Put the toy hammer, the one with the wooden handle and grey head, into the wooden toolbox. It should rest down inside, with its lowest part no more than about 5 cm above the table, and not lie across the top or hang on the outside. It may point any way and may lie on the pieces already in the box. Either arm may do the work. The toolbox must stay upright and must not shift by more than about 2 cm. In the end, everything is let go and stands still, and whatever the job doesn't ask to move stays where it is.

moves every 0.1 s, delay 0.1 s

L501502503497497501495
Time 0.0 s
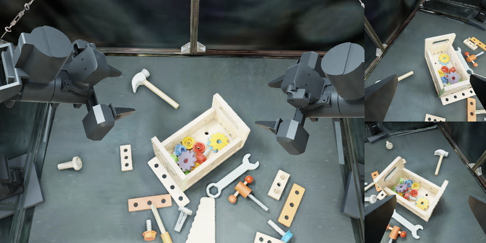C568 R541646320432568528537499593086 L474645325572565527537497407086

L501504506494494502495
L502508512488487503493
L503513516484482504500
L504519520481476505492
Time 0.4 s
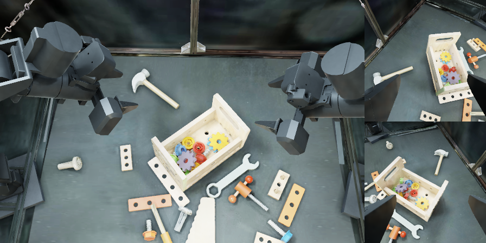C568 R541646320432568528537499593086 L475647328566570527548489413077

L504522522479473506500
L504524524480471506493
L504525524482470507500
L504526523485468506492
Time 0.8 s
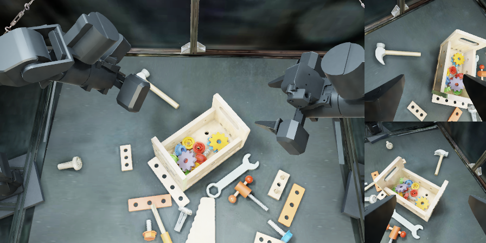C568 R541646320432568528537499593086 L476658338544585529582475448065

L504526523487468506500
L504528523489467506492
L504528523490467505500
L504530523492467505493
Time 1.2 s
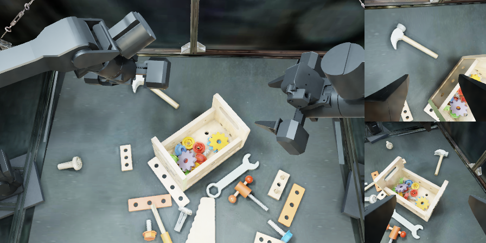C568 R541646320432568528537499593086 L478670347521593530598480494054

L504531523494467505500
L504532522497466505493
L504532522498466505500
L504533522500467505500
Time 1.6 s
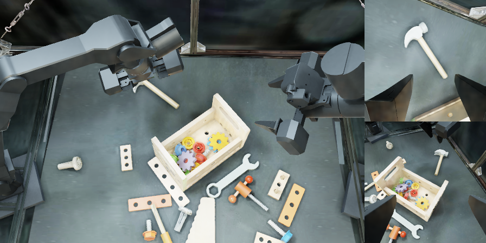C568 R541646320432568528537499593086 L479683355499595531591488540045

L504534521502468504500
L504534519503472503500
L503532517503476502500
L502523512503484500500
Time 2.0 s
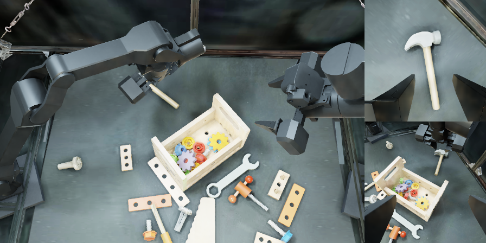C568 R541646320432568528537499593086 L481697363481593530569491572045

L502517507502490499500
L501508503501496499500
L501502501
L500499500
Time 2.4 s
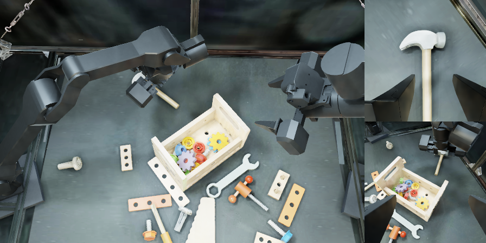C568 R541646320432568528537499593086 L481702364478593530563490577045

L500498501
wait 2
L500502500498500503500
L499504499496499506500
L499515498495499507500
L499525499495499506500
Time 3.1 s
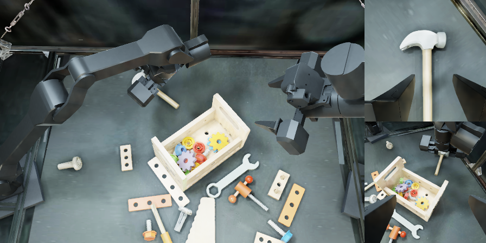C568 R541646320432568528537499593086 L480704364472592526563497578045

L501527500497499504500
L501522500
L501514500500500500487
L501511500500500500487
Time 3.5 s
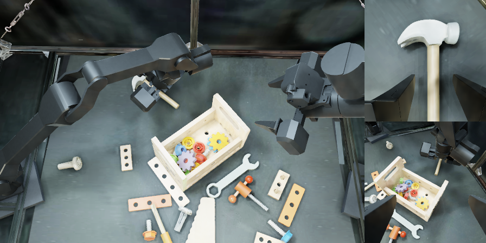C568 R541646320432568528537499593086 L480713364469592524562501578038

L500505500499500500463
L500501500500500500476
L500500500500500500483
L500500500500500500489
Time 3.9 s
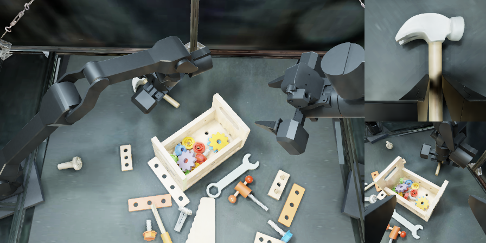C568 R541646320432568528537499593086 L480714364469592524562501578012

L500500501500500500489
L501501500500500500489
hold
hold
hold
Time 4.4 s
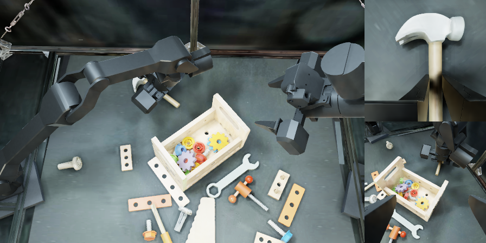C568 R541646320432568528537499593086 L480714364469592524562501579012

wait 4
L499494500501501498490
L500486500503502496490
L502471499504504494490
L503458497504506493490
L507453489500514494490
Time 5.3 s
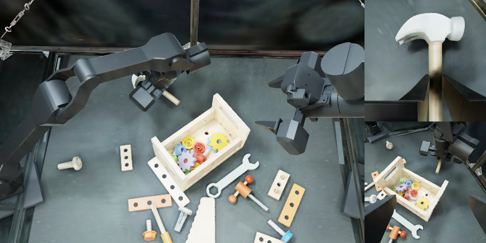C568 R541646320432568528537499593086 L481704364477593529565493575012

L511454483496522496490
L516462477494530498490
L518469475495533498490
L519476474496535497490
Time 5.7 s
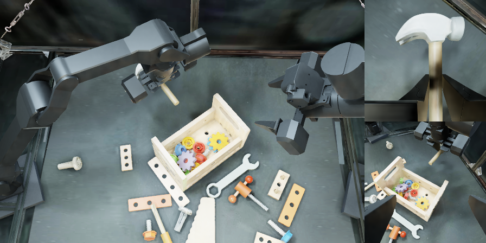C568 R541646320432568528537499593086 L487689355491596527588495547012

L520480474496536497490
L520484473498536497490
L520486472500536497490
L520487472501537497490
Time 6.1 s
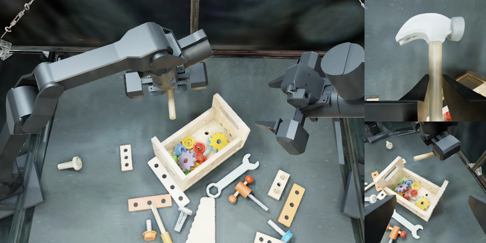C568 R541646320432568528537499593086 L495682344509597522600491500012

L521487473502537497490
L521490472504537497490
L520492472505537498490
L521494472506537498490
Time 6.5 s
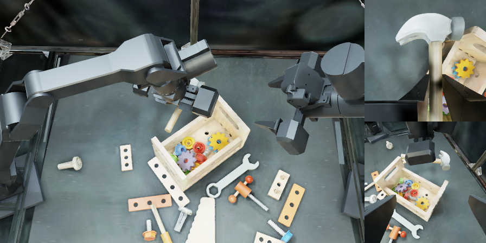C568 R541646320432568528537499593086 L503678333523596516586488450012

L521494472507537498490
L519498474508533500490
L517500476507530501490
L512502484505521502490
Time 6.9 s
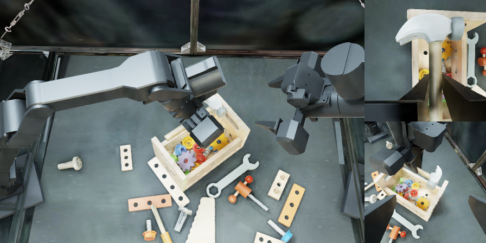C568 R541646320432568528537499593086 L511678323531595511553493416012

L507503491504513502490
L503501496502506501490
hold
hold
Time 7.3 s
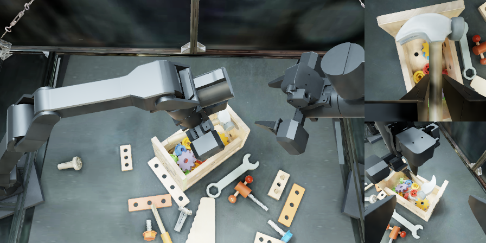C568 R541646320432568528537499593086 L512679320530595510542496409012

hold
hold
L501506500
L502513500501499501490
L503526500
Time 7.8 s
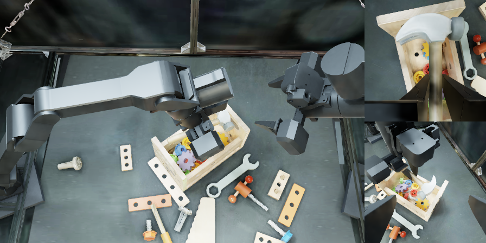C568 R541646320432568528537499593086 L513681320530595510542496409012

L502536500500499503490
L501543500
L501541501
L501534501
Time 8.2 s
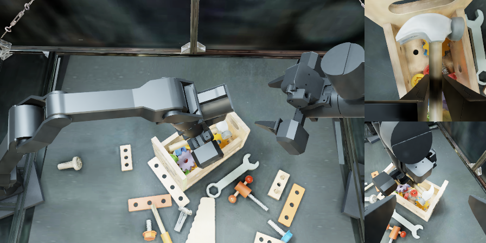C568 R541646320432568528537499593086 L513696320527596510543497410012

L501525500
L501517500
L500512500
L500505500
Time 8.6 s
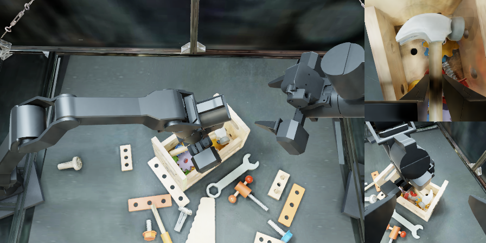C568 R541646320432568528537499593086 L513704320528596510543497410012

L500503500
hold
hold
L500500500500500501516
L500499500500500500516
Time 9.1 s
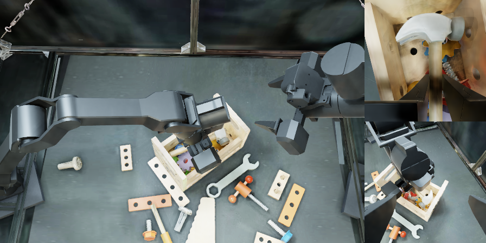C568 R541646320432568528537499593086 L513704320527596510543497410012

L500499499500500500515
hold
L500493500
L500486500
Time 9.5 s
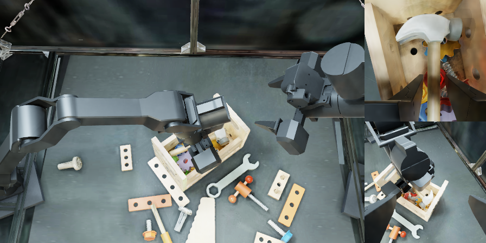C568 R541646320432568528537499593086 L513704320527596510543498410026

L499471500
L499459500
L499451500501500498500
L499450500501500497500
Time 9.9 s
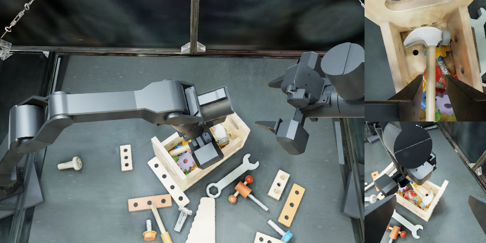C568 R541646320432568528537499593086 L513689320528595511543497410026

L499463499
L499475500501501498500
L499490500
L500498500
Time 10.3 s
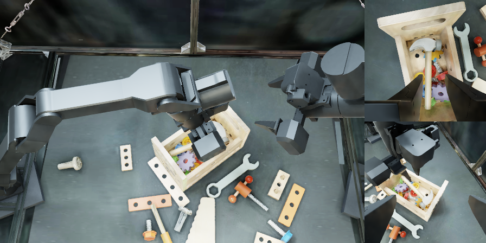C568 R541646320432568528537499593086 L513679320531594512543497410026

hold
hold
hold
hold
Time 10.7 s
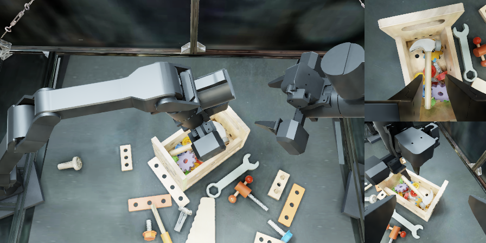C568 R541646320432568528537499593086 L513678320531594512543497410026

hold
hold
hold
hold
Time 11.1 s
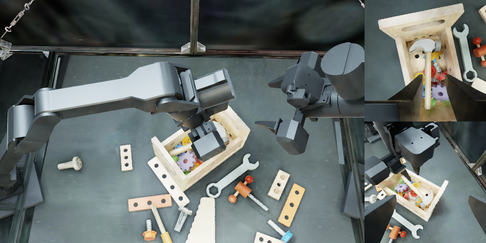C568 R541646320432568528537499593086 L513678320531594512543497410026

hold
hold
hold
hold
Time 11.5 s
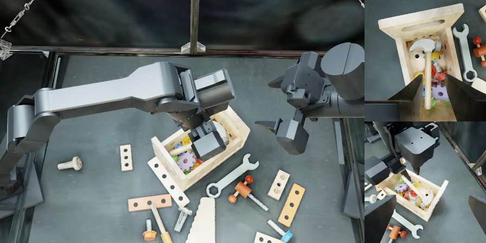C568 R541646320432568528537499593086 L513678320531594512543497410026

done
